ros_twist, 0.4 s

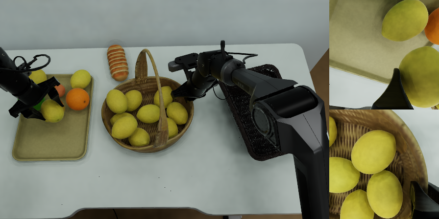R 454 -97 69, 11 14 -99, 38 -92 -9, 8. L 392 303 115, -1 -29 -96, 58 -78 23, 56. Camera -1 6 849, 47 -3 -88, -2 -100 2

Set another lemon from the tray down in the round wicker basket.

right_twist: {linear: {x: 0.000, y: 0.000, z: 0.000}, angular: {x: 0.00, y: 0.00, z: 0.00}}
right_gripper: {position: 0.002}
left_twist: {linear: {x: 0.015, y: -0.265, z: 0.071}, angular: {x: -0.15, y: 0.26, z: 0.65}}
left_gripper: {position: 0.040}
